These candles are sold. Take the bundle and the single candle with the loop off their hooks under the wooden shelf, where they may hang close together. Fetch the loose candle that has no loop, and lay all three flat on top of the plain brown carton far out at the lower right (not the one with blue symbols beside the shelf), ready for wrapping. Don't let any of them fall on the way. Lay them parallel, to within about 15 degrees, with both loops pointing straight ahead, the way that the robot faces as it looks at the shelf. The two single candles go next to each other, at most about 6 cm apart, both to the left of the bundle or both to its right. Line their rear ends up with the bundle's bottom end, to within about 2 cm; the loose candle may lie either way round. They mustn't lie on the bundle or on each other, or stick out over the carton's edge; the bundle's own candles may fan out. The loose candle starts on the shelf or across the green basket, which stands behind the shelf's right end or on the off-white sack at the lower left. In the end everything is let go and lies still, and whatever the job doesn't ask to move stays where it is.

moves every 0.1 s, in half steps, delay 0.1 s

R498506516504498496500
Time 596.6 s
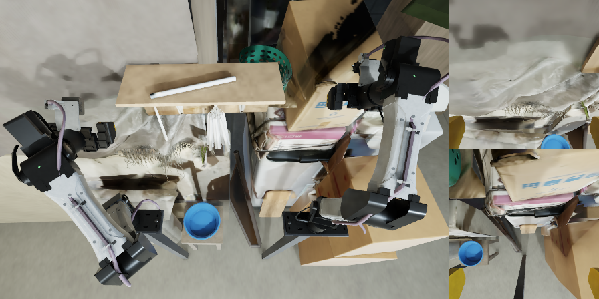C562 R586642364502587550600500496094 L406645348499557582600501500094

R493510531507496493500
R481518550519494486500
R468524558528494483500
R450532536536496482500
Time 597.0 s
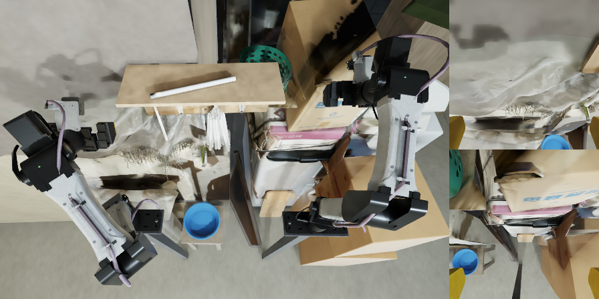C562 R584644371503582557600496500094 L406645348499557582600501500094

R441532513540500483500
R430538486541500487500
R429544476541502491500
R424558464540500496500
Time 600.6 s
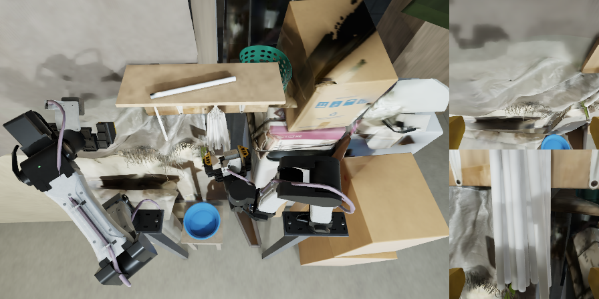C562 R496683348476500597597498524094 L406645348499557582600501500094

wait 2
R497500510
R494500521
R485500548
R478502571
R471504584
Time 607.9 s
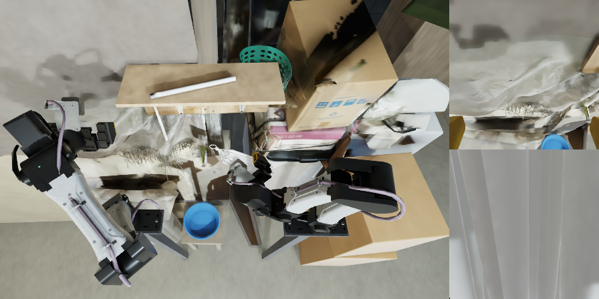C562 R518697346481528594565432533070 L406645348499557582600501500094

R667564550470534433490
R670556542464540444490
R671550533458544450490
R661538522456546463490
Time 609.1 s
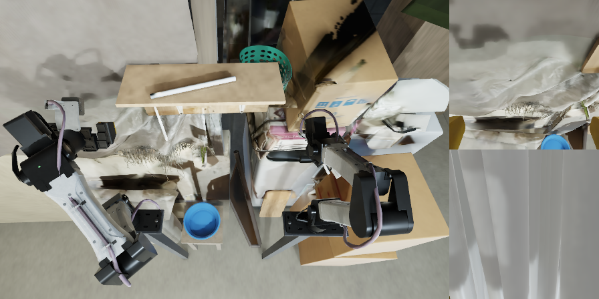C562 R597705358557575534566434536070 L406645348499557582600501500094

R638496479467536526490
R644500472471534529490
R647508468473530533490
R647520464480524536490
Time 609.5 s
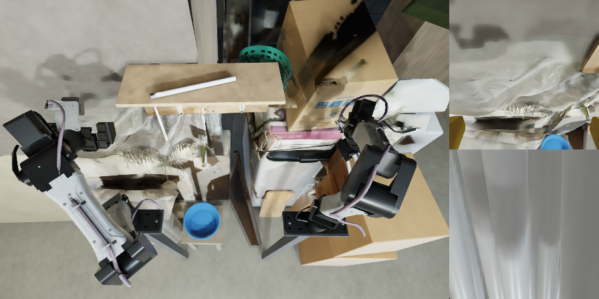C562 R622700354551586508583449523070 L406645348499557582600501500094

R644530460484520538490
R638546455490514537490
R635560451494510537490
R627580446496504537490
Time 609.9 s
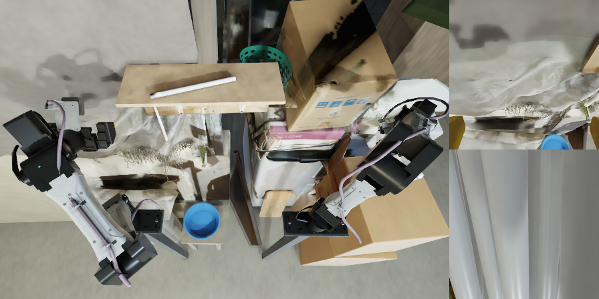C562 R650701347537593496593464508070 L406645348499557582600501500094

R619594445500500536490
R605616446502496534490
R591632452504492534490
R561644465503488530490
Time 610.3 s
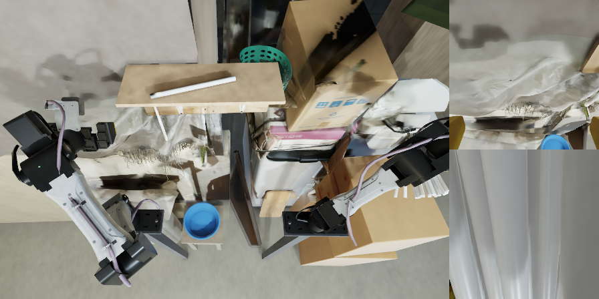C562 R674712336524597494597476501070 L406645348499557582600501500094

R538650480505488524490
R513648492504488518490
R502646500504490514490
R492642501502492514490
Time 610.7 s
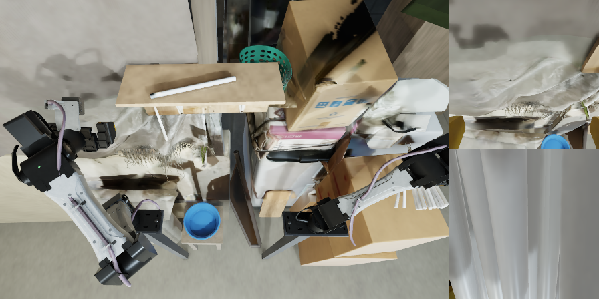C562 R684732333518598497598482503070 L406645348499557582600501500094

R491644495500496514490
R501630490500496514490
R511616487497498512490
R520598482497498512490
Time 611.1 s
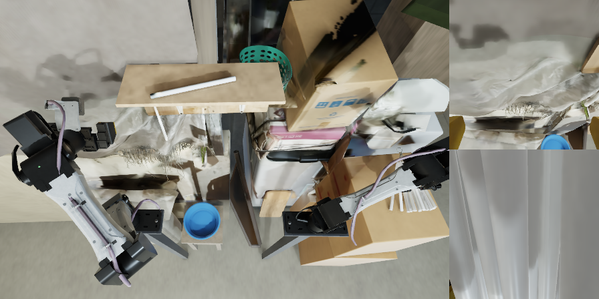C562 R687749335517599498598483505070 L406645348499557582600501500094

R526586477497500510490
R521578474495500511490
R515578472495500513490
R505576475496500515490
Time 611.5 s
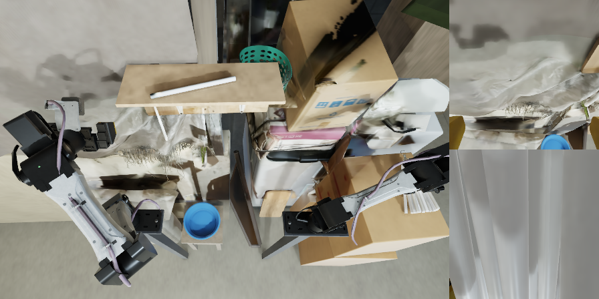C562 R696755335519598500598481505070 L406645348499557582600501500094

R499574476496498515490
R489566477496498515490
R481560478496498515490
R475556479496500515490
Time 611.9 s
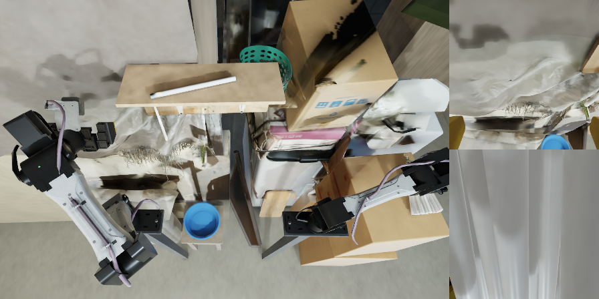C562 R701759335519598499598481505070 L406645348499557582600501500094

R472554479496500515490
R469552477496500515490
R469552477495500513490
R467552477495500513490
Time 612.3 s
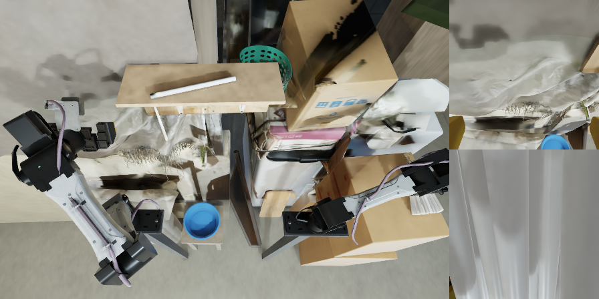C562 R701759335518598499598482505070 L406645348499557582600501500094

R467552477496500515490
R467550477495500513490
R470548479495502513490
R468542479497504512490
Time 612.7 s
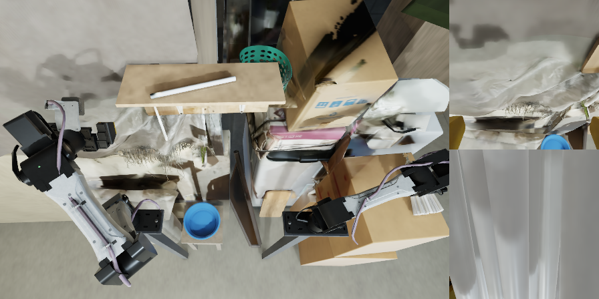C562 R702761335519598499598481508070 L406645348499557582600501500094

R468538479497506512490
R468536479497508512490
R468534479498508514490
R468532479497508512490
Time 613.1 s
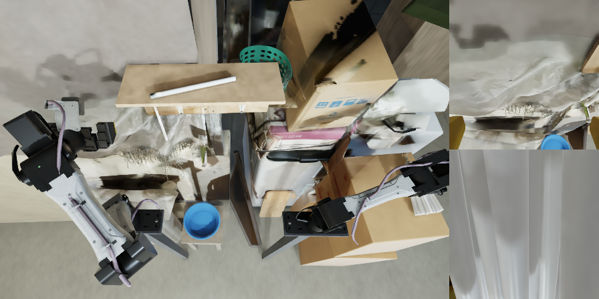C562 R702761335520598500598480509070 L406645348499557582600501500094

R470532481497506512490
R468532481497508512490
R468532479497508512490
R468532479497508512490
R470530479497508512490
R470530481497508512490
R468530479497508512490
R468530479497508512490
R468530479497508512490
R470528481497508512490
R472528481497508512490
R470530479497508512490
R500500500500500500490
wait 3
R494500499
R488496497500502504490
R471494495501506508490
R457490493501508510490
R449494494501510510490
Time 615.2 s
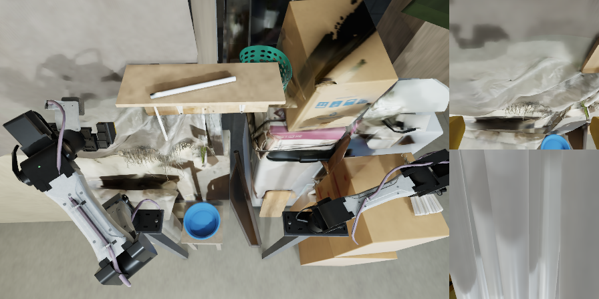C562 R702761335520598500598480510070 L406645348499557582600501500094

R445506494501510510490
R447514498503508510490
R447518498501508512490
R452518499502508514490
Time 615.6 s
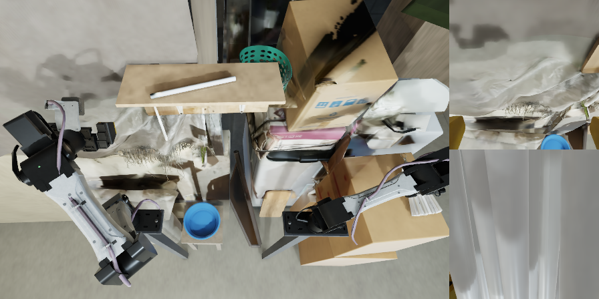C562 R699760334522598500597478509070 L406645348499557582600501500094

R454520499502508514490
R456520501502508516490
R456520501502508516490
R456520501502508516490
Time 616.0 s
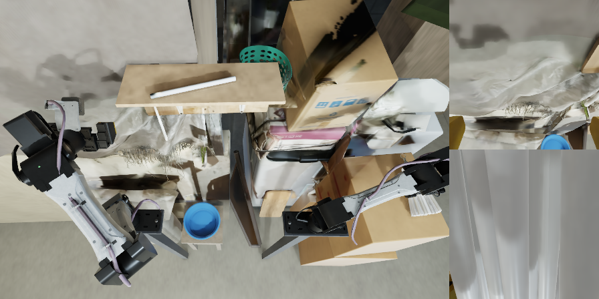C562 R699759334523597500597478509070 L406645348499557582600501500094

R456520501502508516490
R456520501502508516490
R456520501502508516490
R456520501502508516490
R456520501502508516490
R456520501502508516490
R456520501502508516490
R456520501502508516490
R500500500500500500490
hold
R494504499
R494504499
R490498499498502504490
R488494499499502506490
R474484499497504512490
R462474498496506517490
R448476500498506514490
R438484503499506510490
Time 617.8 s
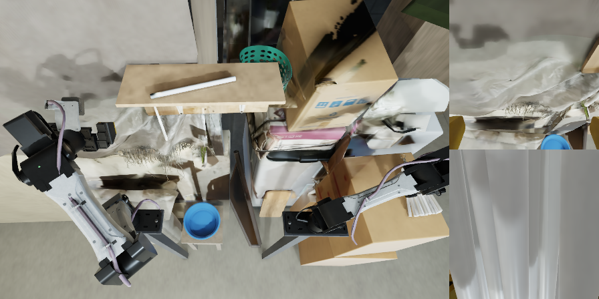C562 R697757333519598498598481509070 L406645348499557582600501500094

R442492506501506508490
R447500512503504510490
R455504515503504510490
R458508517503502512490
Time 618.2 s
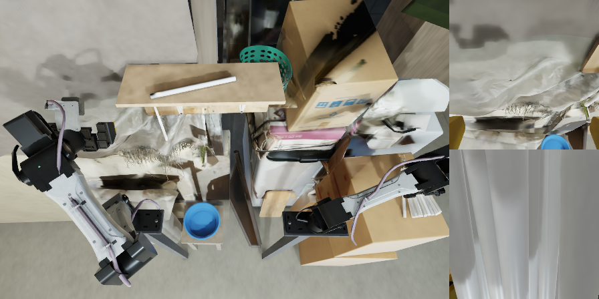C562 R694755331520598497598480507070 L406645348499557582600501500094

R460508517503502512490
R462508518503502512490
R462508518503502512490
R462508518503502512490
R462508518503502512490
R462508518503502512490
R462508518503502512490
R462508518503502512490
R462508518503502512490
R462508518503502512490
R462508518503502512490
R500500500500500500490
hold
R494502501
R494502501
R494506501
R494510501
R492522503503500506490
R491532505503500508490
R489540507505500509490
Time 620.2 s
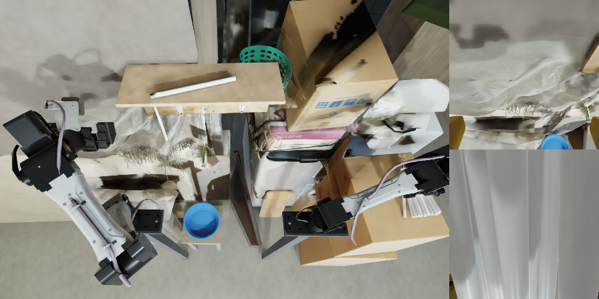C562 R694755332521598497598480507070 L406645348499557582600501500094

R483546506505502511490
R476544505506502513490
R472542503504504514490
R468538500504504516508
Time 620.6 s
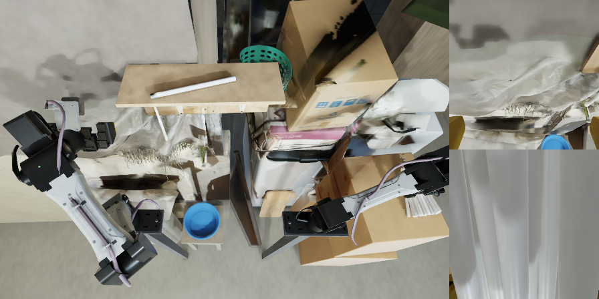C562 R697757333521598499597479508070 L406645348499557582600501500094

R466536500504504516500
R466532498502504514500
R494506503
R507490507
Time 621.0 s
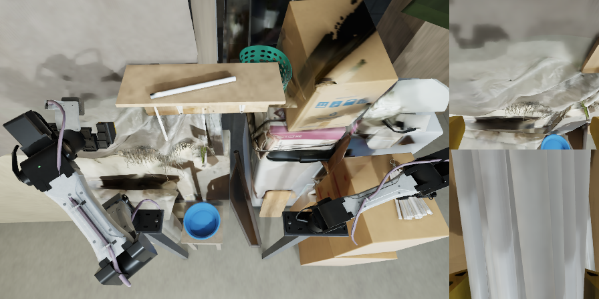C562 R691764331512599499599488504070 L406645348499557582600501500094

R517484512501494494518
R530472521503492488519
R531470525503492488510
R529470523503492488500
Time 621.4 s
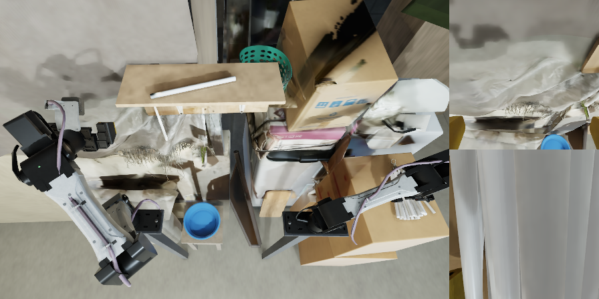C562 R688766329509600498600491502086 L406645348499557582600501500094

R530470519503494490500
R528472519503494490500
R526470517503496490500
R513474513501498494500
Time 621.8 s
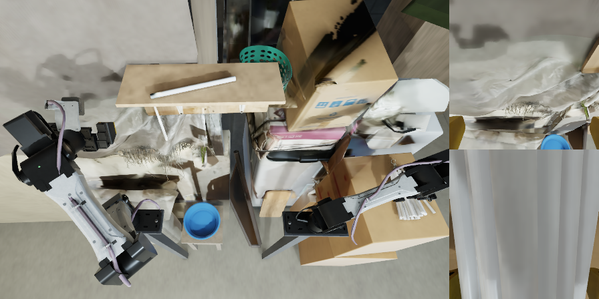C562 R690765330511599499599489504086 L406645348499557582600501500094

R513462511
R513450509
R513418507501500494500
R511392507
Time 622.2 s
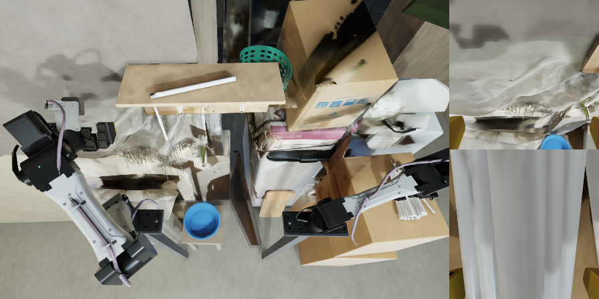C562 R691762331512599499599489505086 L406645348499557582600501500094

R495366511501502494500
R473356513500502496500
R432364526496502498500
R405376535494504499500
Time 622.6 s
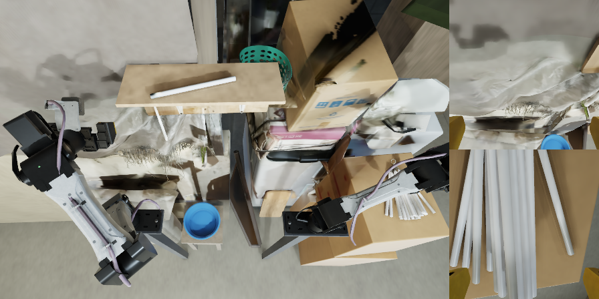C562 R690740333515599499599485506086 L406645348499557582600501500094

R378396544492504499500
R368408545492502499500
R358426542494500499500
R354438540494500497500
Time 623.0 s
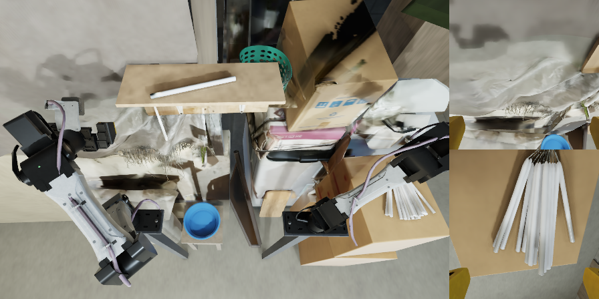C562 R672721342518598497598483511086 L406645348499557582600501500094

R345454535494496497500
R341462534496494496500
R338476524496490496500
R337482518498488496500
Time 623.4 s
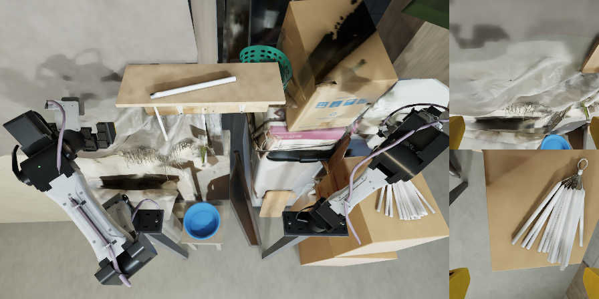C562 R647711352522598498596479521086 L406645348499557582600501500094

R336494510498486496500
R336500506499484494500
R335508500501478494500
R339514498503476494500
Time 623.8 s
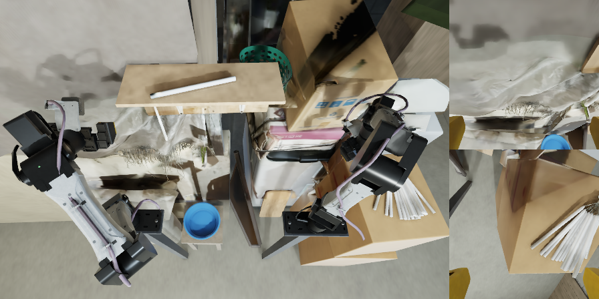C562 R618708357524597502590476537086 L406645348499557582600501500094

R344518493507472493494
R346522491509468493494
R347524485513466494493
R349524484516464496500
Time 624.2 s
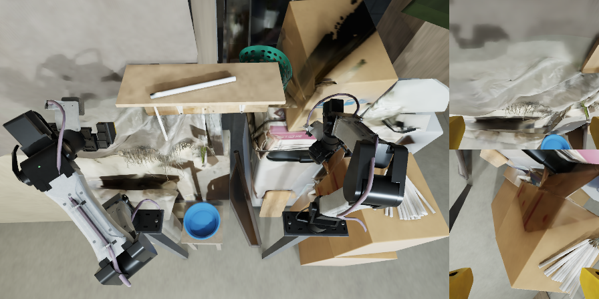C562 R588710359526595515577471557080 L406645348499557582600501500094

R351522482518464498494
R353520484520462500500
R355514482523464504494
R357510482523466506500
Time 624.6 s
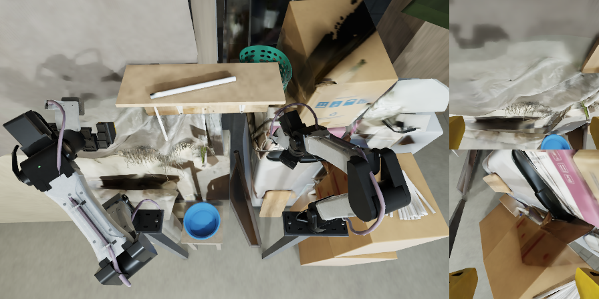C562 R559711359518592534556462574073 L406645348499557582600501500094

R357504482525470509495
R359502481525474509500
R361500481523478511495
R360492485526482515500
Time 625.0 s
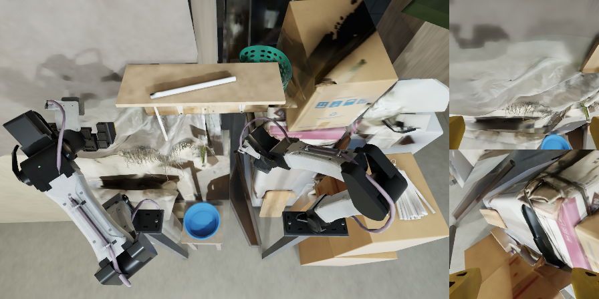C562 R531710357500586550539453580067 L406645348499557582600501500094

R352476492529486523495
R350470492529488525500
R354468490527494527495
R354466490527498529500
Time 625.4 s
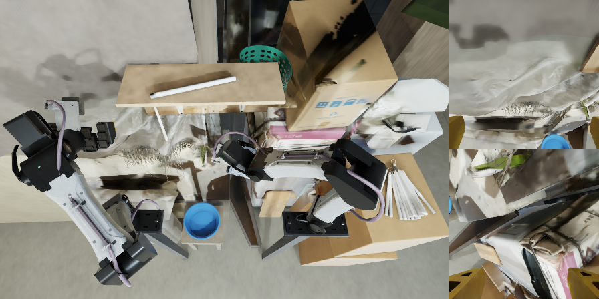C562 R503706354480576562534446577061 L406645348499557582600501500094

R357460496528504535495
R357456500530510539500
R362450509531518547494
R367448515530524551495
